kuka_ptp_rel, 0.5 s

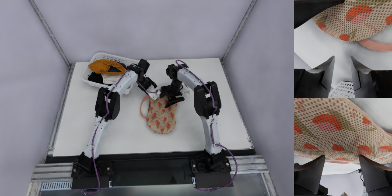R joints 19 131 108 -72 -13 90, 374 -98 50, -16 18 -97, -94 -33 9, 75. L joints -30 144 129 -57 25 112, 481 -10 50, 4 -50 -86, -56 70 -43, 32. Camera -163 19 953, 53 -1 -85, -3 -100 -1

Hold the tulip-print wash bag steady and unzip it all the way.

R: PTP_REL {A1 -0.15, A2 2.06, A3 2.89, A4 -3.11, A5 -0.81, A6 -0.60}
R: GRIP(75.4)
L: PTP_REL {A1 -1.16, A2 1.53, A3 0.29, A4 -0.55, A5 -4.63, A6 0.90}
L: GRIP(32.0)
